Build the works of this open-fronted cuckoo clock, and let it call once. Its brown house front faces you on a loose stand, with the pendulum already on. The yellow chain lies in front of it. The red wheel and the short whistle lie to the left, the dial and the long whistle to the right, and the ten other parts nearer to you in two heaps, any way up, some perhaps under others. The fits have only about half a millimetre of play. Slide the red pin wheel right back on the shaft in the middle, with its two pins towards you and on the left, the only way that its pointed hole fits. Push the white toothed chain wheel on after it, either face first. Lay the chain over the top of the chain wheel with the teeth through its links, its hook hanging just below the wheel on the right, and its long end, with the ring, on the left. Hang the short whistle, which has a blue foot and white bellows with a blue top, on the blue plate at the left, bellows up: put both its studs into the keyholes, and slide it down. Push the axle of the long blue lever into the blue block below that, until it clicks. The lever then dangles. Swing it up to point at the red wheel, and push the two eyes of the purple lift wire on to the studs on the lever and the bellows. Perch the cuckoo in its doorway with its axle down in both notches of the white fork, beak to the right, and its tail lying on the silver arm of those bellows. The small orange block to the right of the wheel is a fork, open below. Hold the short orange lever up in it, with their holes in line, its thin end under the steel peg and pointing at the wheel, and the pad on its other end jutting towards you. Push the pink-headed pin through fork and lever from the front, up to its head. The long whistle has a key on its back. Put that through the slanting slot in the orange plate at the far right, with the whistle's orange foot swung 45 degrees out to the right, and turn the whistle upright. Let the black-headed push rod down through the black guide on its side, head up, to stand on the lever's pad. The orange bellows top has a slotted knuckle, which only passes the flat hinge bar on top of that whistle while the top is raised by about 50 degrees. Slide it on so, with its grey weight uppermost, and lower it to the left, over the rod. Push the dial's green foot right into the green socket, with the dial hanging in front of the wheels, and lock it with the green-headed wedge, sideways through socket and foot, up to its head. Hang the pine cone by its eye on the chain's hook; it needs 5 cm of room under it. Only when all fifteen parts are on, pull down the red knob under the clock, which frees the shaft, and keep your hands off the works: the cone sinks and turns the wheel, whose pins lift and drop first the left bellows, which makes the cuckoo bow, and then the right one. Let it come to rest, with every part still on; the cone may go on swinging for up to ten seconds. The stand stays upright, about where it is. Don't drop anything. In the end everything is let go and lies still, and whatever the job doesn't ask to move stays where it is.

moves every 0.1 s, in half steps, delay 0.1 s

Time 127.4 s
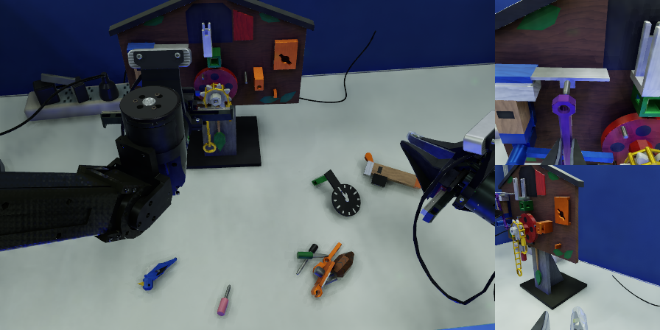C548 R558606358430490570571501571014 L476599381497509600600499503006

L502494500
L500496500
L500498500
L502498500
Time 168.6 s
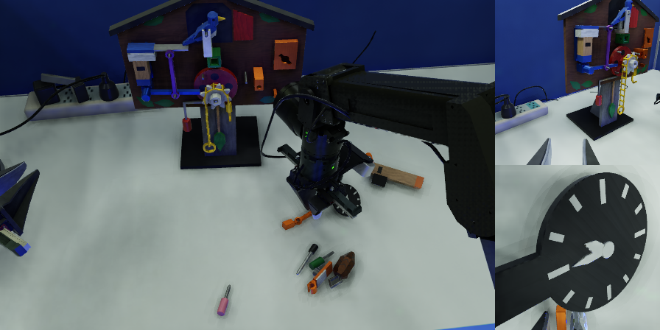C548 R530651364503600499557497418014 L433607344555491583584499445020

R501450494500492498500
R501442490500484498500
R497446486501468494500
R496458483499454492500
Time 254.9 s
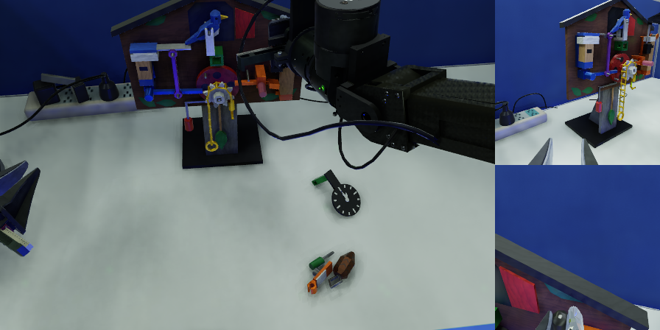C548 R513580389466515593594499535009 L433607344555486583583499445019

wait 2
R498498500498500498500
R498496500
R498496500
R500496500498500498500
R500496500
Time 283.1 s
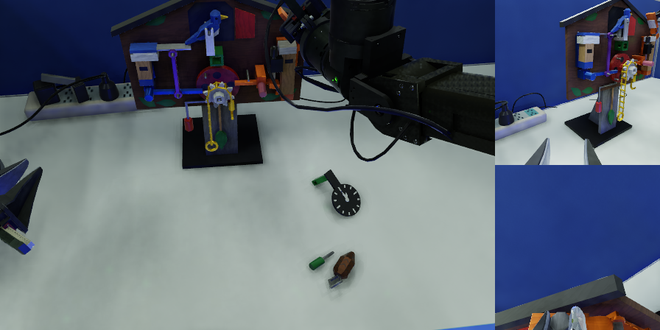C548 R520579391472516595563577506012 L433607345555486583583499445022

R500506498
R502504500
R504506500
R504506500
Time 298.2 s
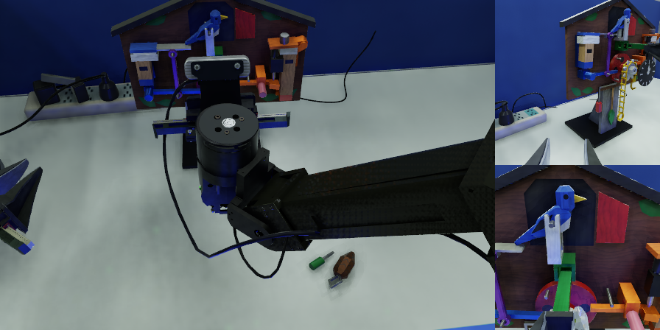C548 R492594374491499600600500509015 L433607345555486583583499445022

R500500502
hold
R500502502
hold
R500502504
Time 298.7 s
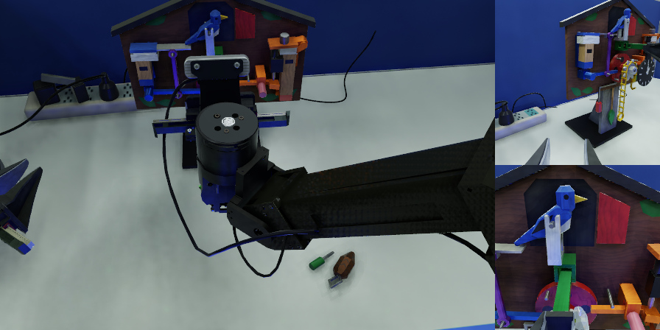C548 R492594374491499600600500509015 L433607345555486583583499445022

R500500504
R500500504
R498500504
R497500506
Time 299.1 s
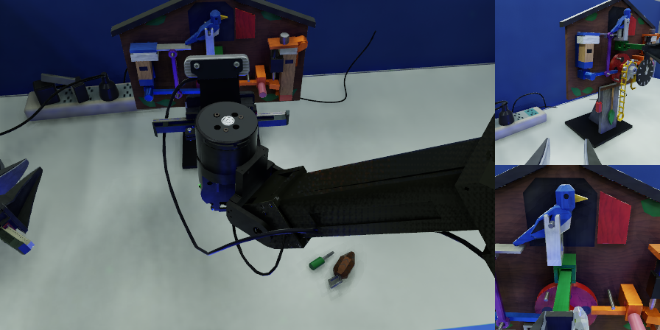C548 R492594375491499600600500509015 L433607345555486583583499445022

R499500508
R501500510
R499498510
R499500510
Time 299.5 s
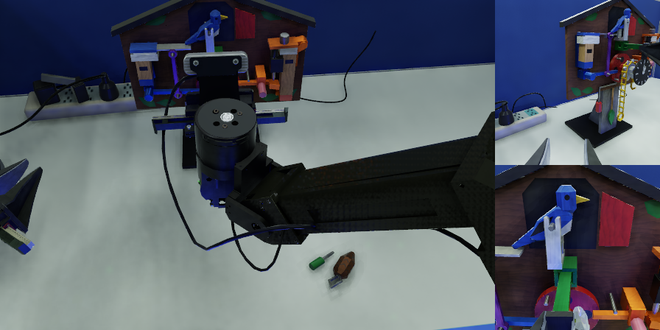C548 R492594376491499600600500509015 L433607345555486583583499445022

R499500510
R499498510
R499500508
R501500506
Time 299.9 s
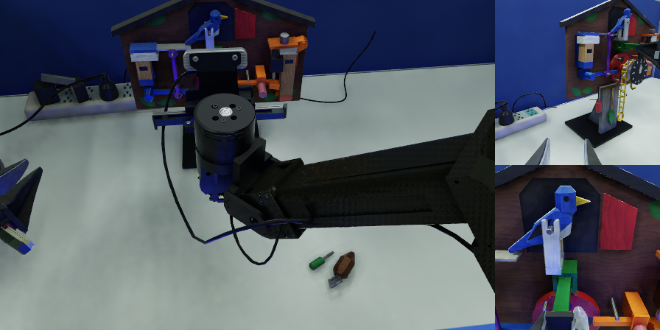C548 R491594378491499600600500509015 L433607345555486583583499445022

R500500504
hold
hold
hold
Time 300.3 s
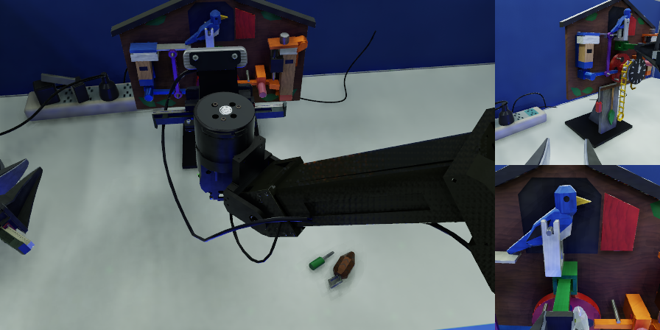C548 R491594379490499600600500510015 L433607345555486583583499445022

hold
R502500502
R502498502
R500498504
R499500506
R501500506
R502500504
hold
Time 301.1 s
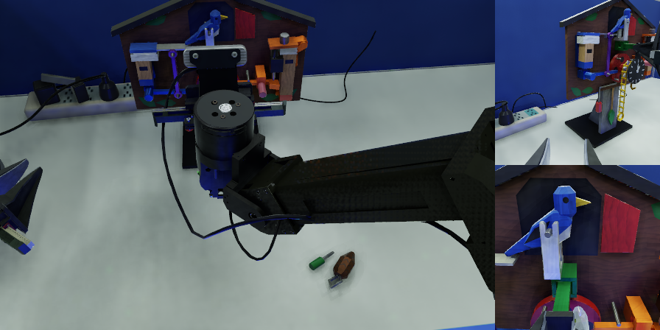C548 R491594379491499600600500509015 L433607345555486583583499445022

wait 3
R500500502500500502514
R500498500500500500508
hold
R498502496
R498500496
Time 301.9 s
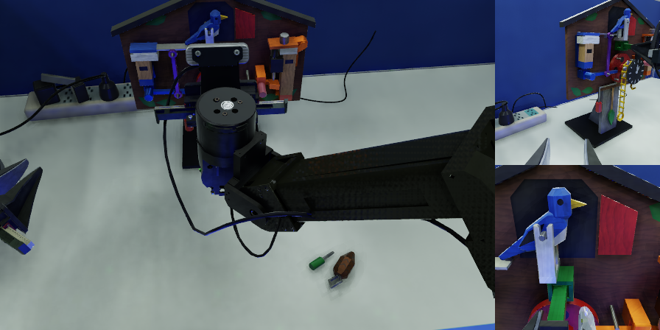C548 R492594380491499600600501509023 L433607345555486583583499445022

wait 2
R501500494
R501500490
R502502478
R505498470500500498500
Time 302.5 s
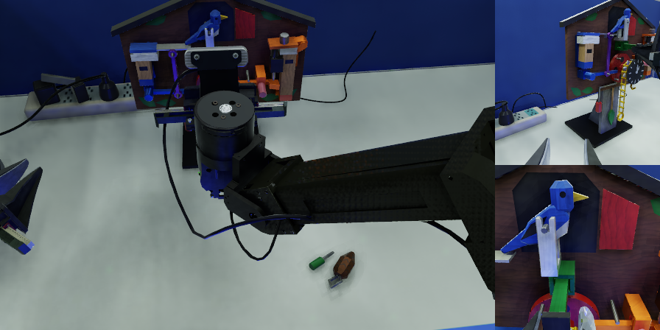C548 R491596378491500600600499509023 L433607345555486583583499445022

R503500468497498486500
R503508470495496473500
R506528482489492455500
R505540490486488440500
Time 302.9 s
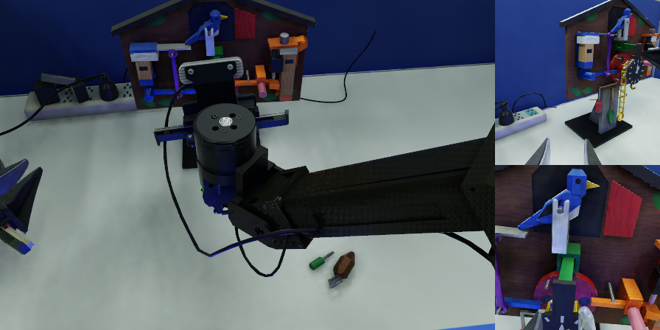C548 R492598373488506599598485512023 L433607345555486583583499445022

R505548492483482434500
R509550493481480432500
R513554489479478432500
R516556485479476432500
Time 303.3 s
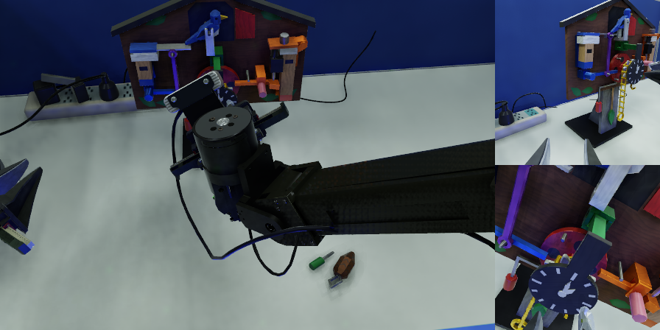C548 R493607371482524595581449528023 L433607345555486583583499445022

R522558480479474434500
R526558479479474434500
R531556473476472435500
R533556467474470437500
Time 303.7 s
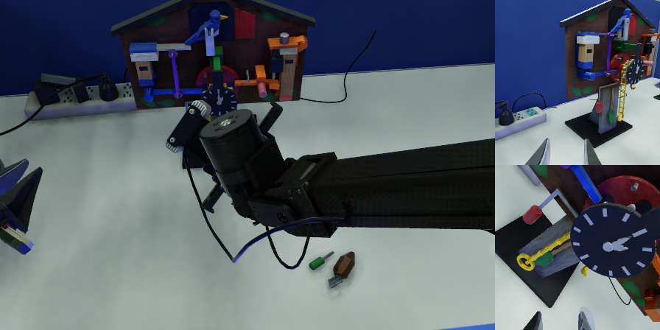C548 R496618368481546587548427549023 L433607345555486583583499445022

R540552462472468439500
R544554458470466441500
R549552451470464443500
R554552445467462444500
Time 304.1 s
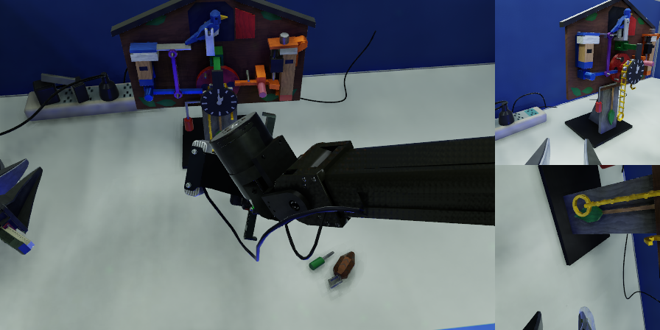C548 R504627360485567573508428568023 L433607345555486583583499445022

R556546439465460446500
R561542436463460448500
R566538428461458452500
R570534423456456453500
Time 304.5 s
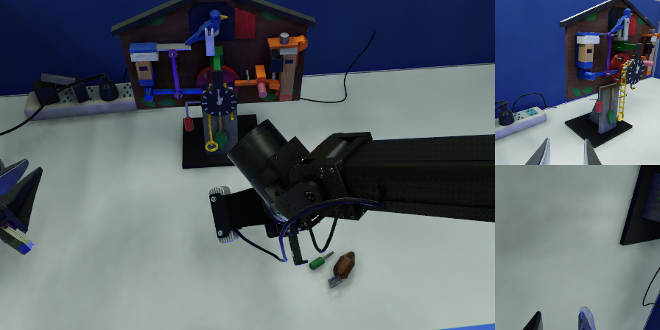C548 R514634349494585553470448580023 L433607345555486583583499445022

R566526424458460458500
R562520426459462464500
R548512443470472475500
R534506457478480484500
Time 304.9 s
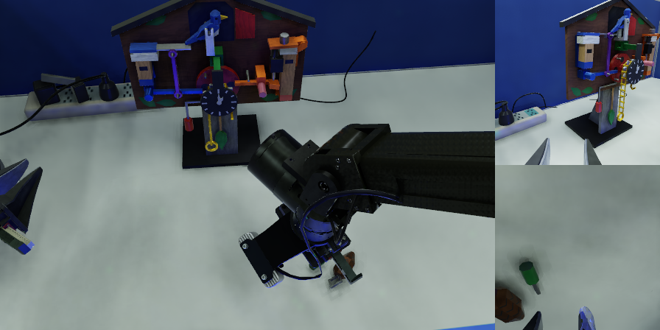C548 R525637338504595532443476579023 L433607345555486583583499445022

R521504476487488491500
R511504487492494495500
R507502493
R505502492
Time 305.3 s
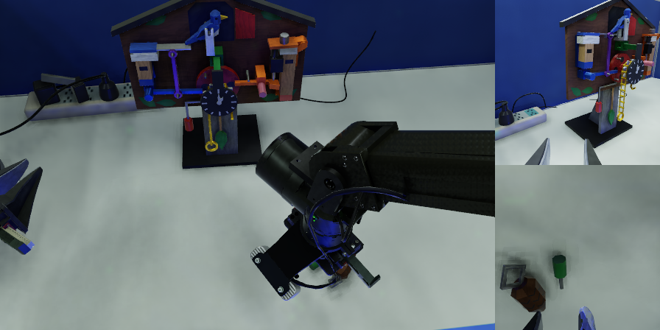C548 R526638335506596528439481577023 L433607345555486583583499445022

R505502492
R505502492
R505502494
R502500496
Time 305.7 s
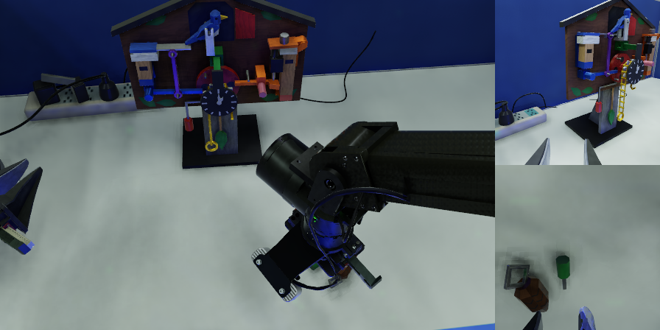C548 R527638335506596527439483577023 L433607345555486583583499445022

hold
hold
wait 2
R498506502494500499500
R496512504486500499500
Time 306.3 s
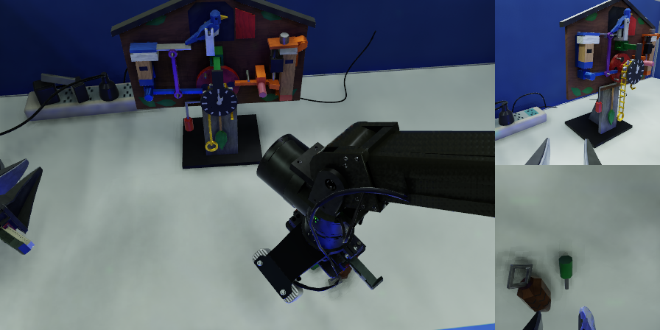C548 R527638334506596526439484577023 L433607345555486583583499445022

R493526507480500498500
R495538506474498495500
R498542504478498498500
R498536502484498498500
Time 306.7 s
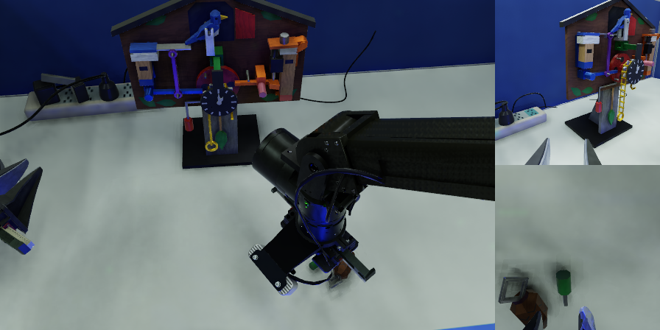C548 R526644336508599512438495579023 L433607345555486583583499445022

R498528502488498499500
R496520502492498499500
R500518500
R500516500
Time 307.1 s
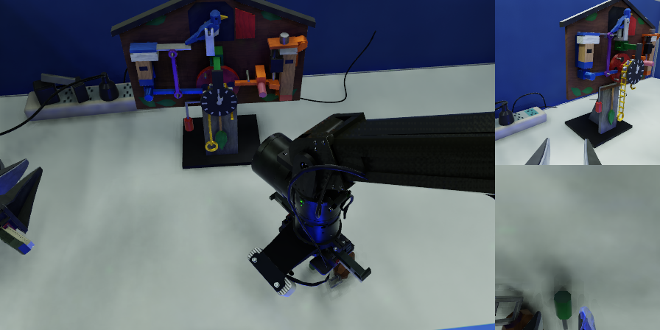C548 R526647337509599507438500578023 L433607345555486583583499445022

R500518502
R500518502
R502518502
R502516502
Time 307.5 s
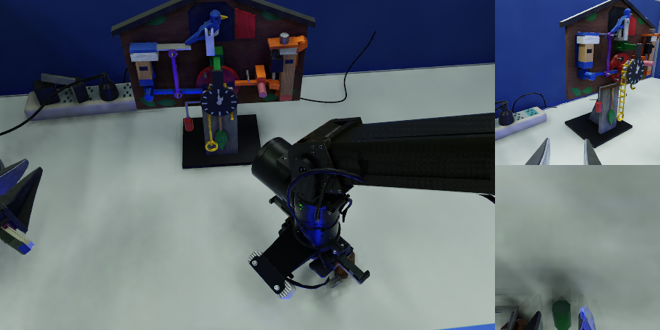C548 R526650337509599507438500578023 L433607345555486583583499445022

R500514500
R498510500
R500508500
R500506500
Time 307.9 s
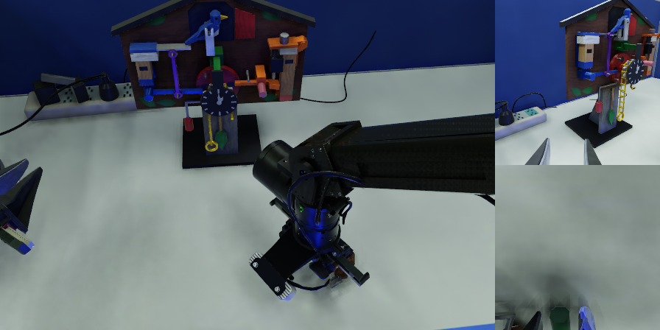C548 R526651337508599507438500578023 L433607345555486583583499445022

R500506500
R500506500
R500504500
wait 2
R500502500500500500478
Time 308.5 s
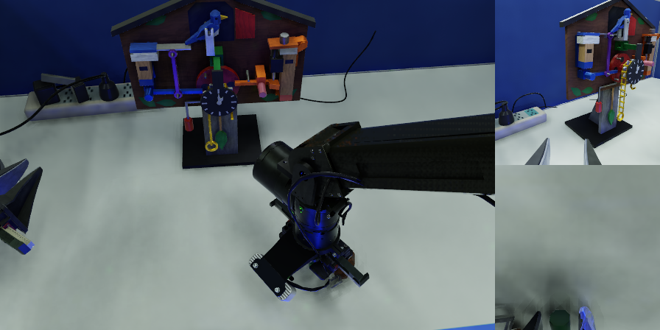C548 R526651337509599507438500578023 L433607345555486583583499445022

R500502500500500500478
R500500500500500500490
R500500500500500500490
R500500500500500500490
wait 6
R500496500
R500494500
R500480500
R500466500
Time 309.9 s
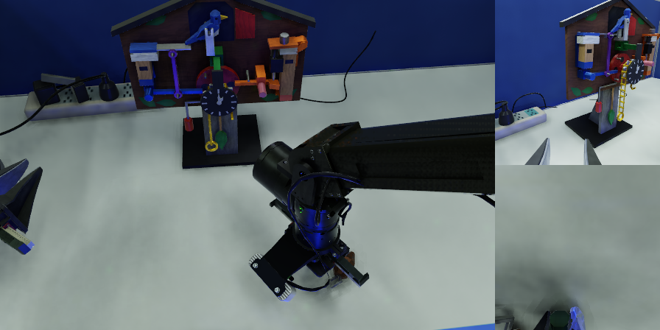C548 R526651337509599506438500578011 L433607345555486583583499445022

R498446498502502502490
R498432496502504502490
R494428483508516505490
R491430473513528507490
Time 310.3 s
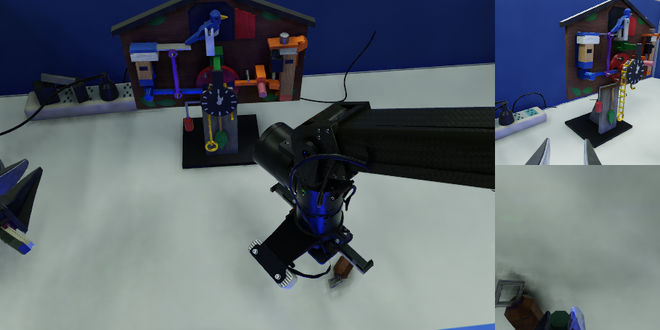C548 R526640337507599508440498580011 L433607345555486583583499445022

R486442460518544516490
R487454454522556520490
R481466468523564528491
R475470485525566533491
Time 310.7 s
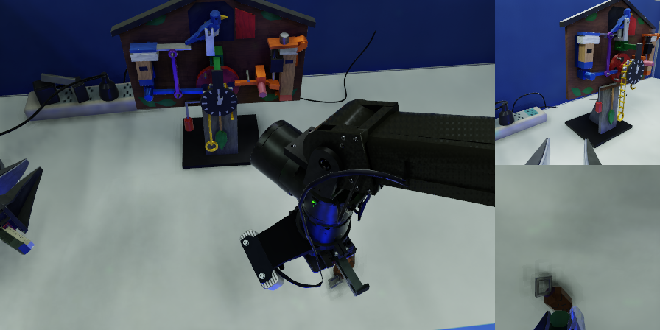C548 R522631328499598519467482592011 L433607345555486583583499445022

R471476513524566537491
R469480533524564541491
R465482545522562544491
R463478551522562544491
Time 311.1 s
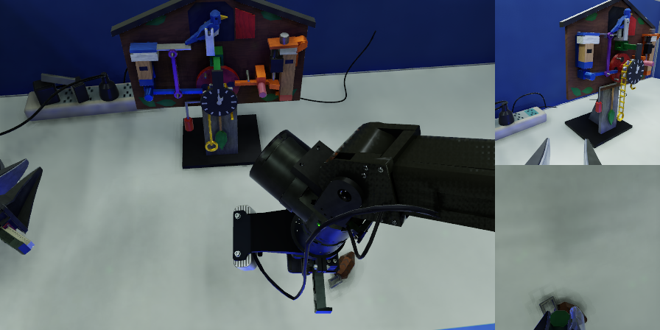C548 R518629331488593534509467594011 L433607345555486583583499445022

R465472553521560548491
R467470551519560550491
R469466549517558552491
R471462551517556554490
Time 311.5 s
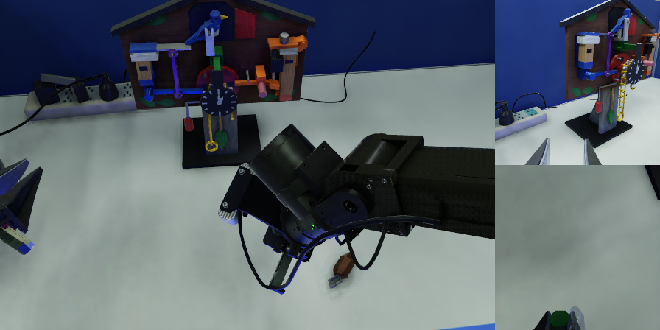C548 R512626339478584549550467580011 L433607345555486583583499445022

R473460550514554556490
R475456548514554558490
R477452544512552562490
R479448544512550563490
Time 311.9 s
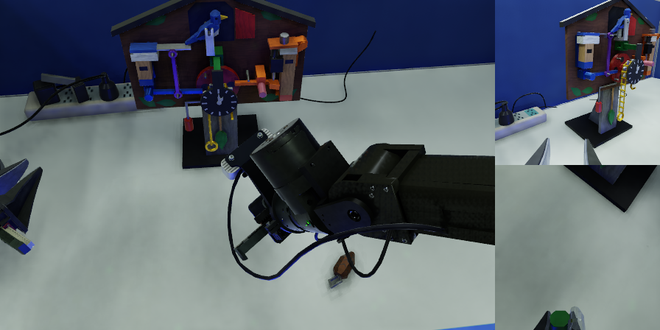C548 R509621346470573562581484557011 L433607345555486583583499445022

R482444542509548565490
R484442541509548565490
R488440537509546567490
R492440535509544569490
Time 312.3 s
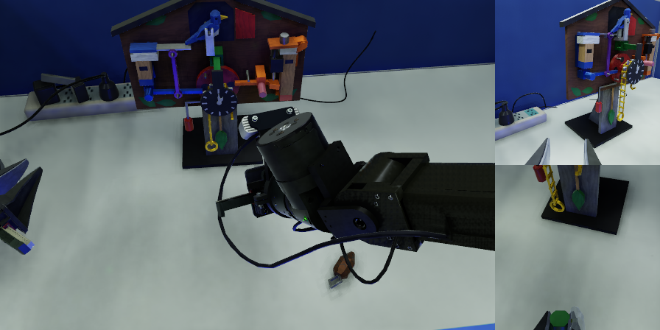C548 R506615352465558574594516532011 L433607345555486583583499445022

R495438534507540571490
R497434532507538571490
R499432528507536573490
R501432526506534575491
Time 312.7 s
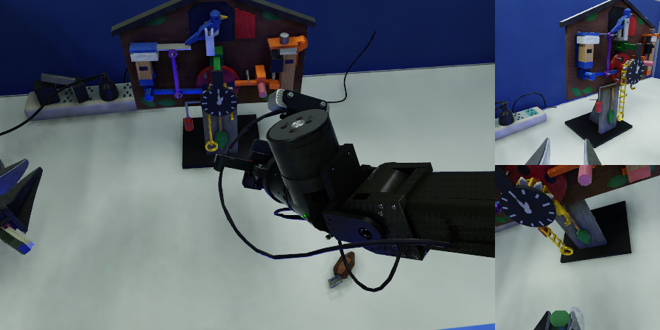C548 R506608356463542583585552511011 L433607345555486583583499445022

R503434530504530577491
R504434537504528577491
R500442556504526577491
R497452570504522577490
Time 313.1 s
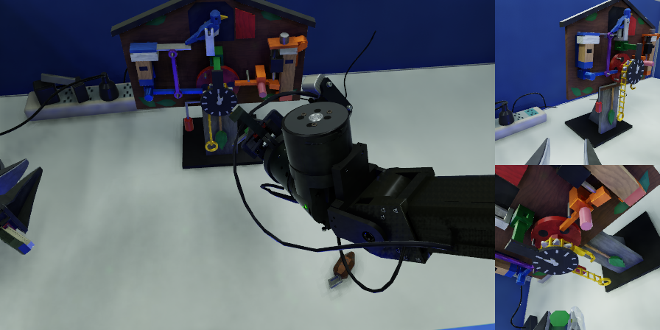C548 R506600363463525589554584499011 L433607345555486583583499445022

R500456582506518577490
R499454588510512577490
R502458583509508565490
R503464573509504553490
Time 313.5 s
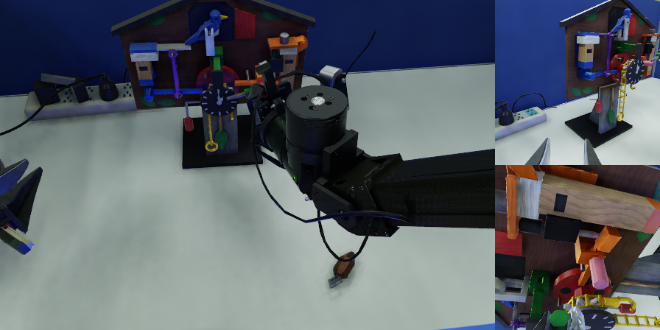C548 R506599379466509594516599496011 L433607345555486583583499445022

R500468556509502535490
R500474544508502521490
R497476530507500513490
R498478522505500509490
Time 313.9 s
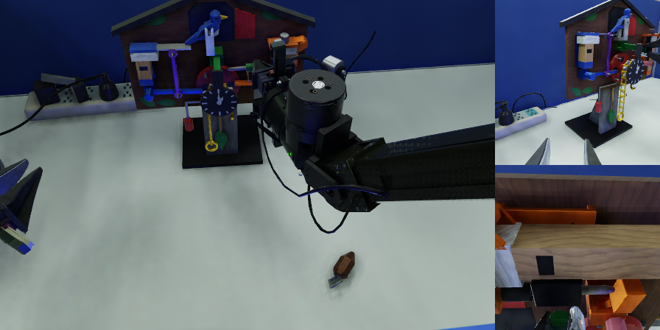C548 R506598388467503594502600498011 L433607345555486583583499445022

R499480514505500507490
R499482508504500504490
R500484504
R500484502
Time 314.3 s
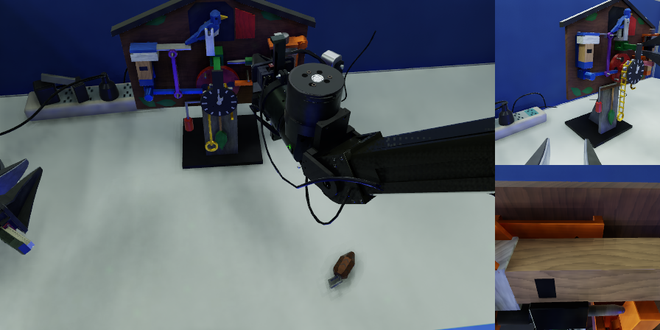C548 R506597390466502594501600498011 L433607345555486583583499445022

R500486502504502504490
R500486502504502504490
R502484502504502504490
R502486500
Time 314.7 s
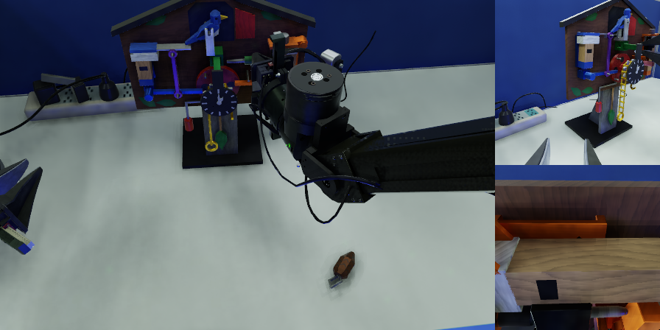C548 R506597390466502594500600498011 L433607345555486583583499445022

R502490500
R500492500
R500494500
hold
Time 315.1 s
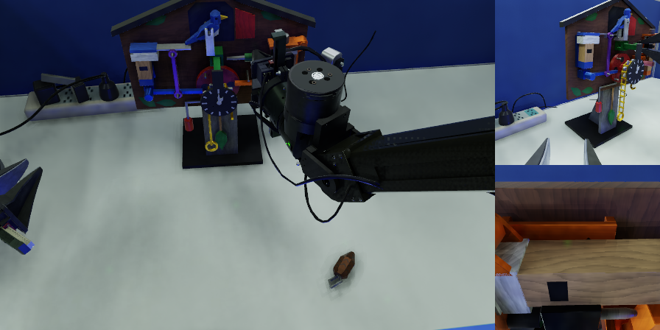C548 R506596391467500594499600499011 L433607345555486583583499445022

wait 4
R498498502
R496498502
R494500501
R496506502
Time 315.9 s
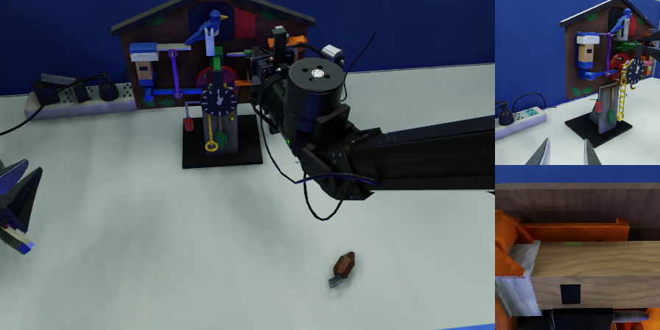C548 R506594391467499594499600500011 L433607345555486583583499445022

R496508502
R496508502
R496506500
R496508500
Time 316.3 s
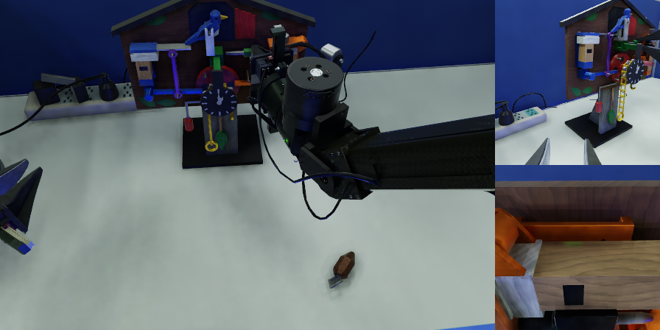C548 R506594391467499594498600500011 L433607345555486583583499445022

R498508500
R498508502
R498504502
R498504500
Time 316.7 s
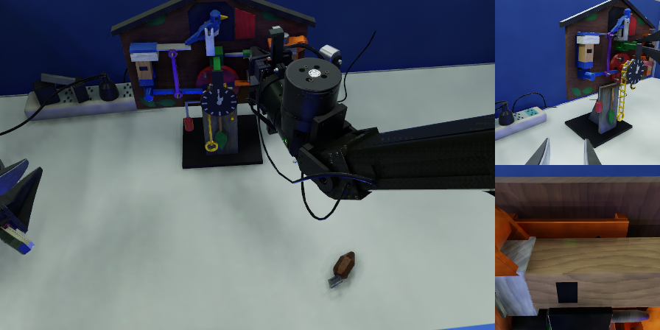C548 R505595391467500594499600500011 L433607345555486583583499445022

hold
R498502498
R498500500
R498500500
R498500500
R496500500
hold
R498498502
